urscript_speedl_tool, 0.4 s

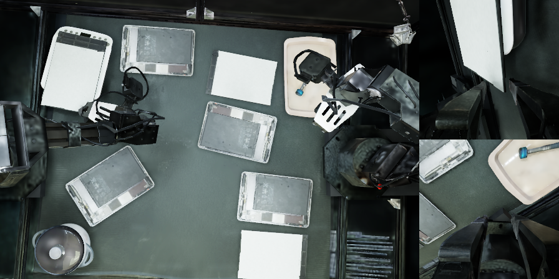R 307 676 119, 1 100 0, 65 0 76, 26. L -281 798 123, -80 53 30, 49 85 -18, 27. Camera 840, 6 100 7, 100 -6 0

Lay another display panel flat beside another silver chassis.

speedl(in_tool([0.000, 0.000, 0.000, 0.00, 0.00, 0.00]), a=5) # right
rq_move(142) # right
speedl(in_tool([0.003, 0.000, 0.000, 0.00, 0.00, 0.00]), a=5) # left
rq_move(157) # left
